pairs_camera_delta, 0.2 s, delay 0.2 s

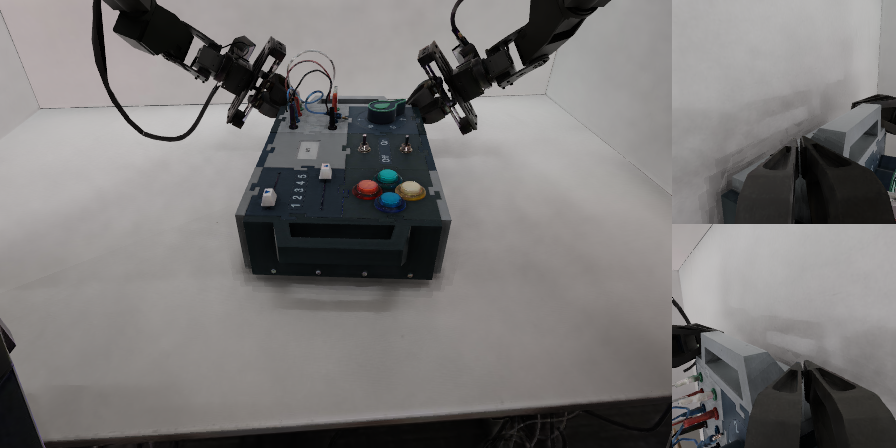R 116 -185 683, -76 30 57, 61 65 46, 0. L -63 -194 687, 80 34 50, 59 -62 -52, 0. Camera 332, -1 -79 -61

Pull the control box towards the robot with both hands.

R: position x=-8 y=+46 z=-49 rotation rx=-1.2 ry=-0.7 rz=-0.2 | L: position x=+6 y=+47 z=-49 rotation rx=-1.3 ry=+0.8 rz=+0.7
